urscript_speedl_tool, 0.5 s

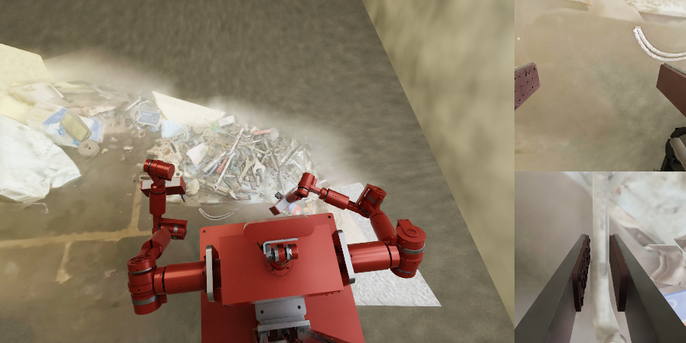R 67 1346 493, -31 93 17, 73 12 68, 14. L -411 1173 457, -1 100 -5, 100 1 9, 94. Camera 1395, -2 89 45, 100 2 0

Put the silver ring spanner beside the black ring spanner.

speedl(in_tool([-0.066, -0.019, -0.019, 0.17, -0.09, -0.26]), a=5) # right
rq_move(255) # right
speedl(in_tool([0.000, 0.000, 0.000, 0.00, 0.00, 0.00]), a=5) # left
rq_move(0) # left
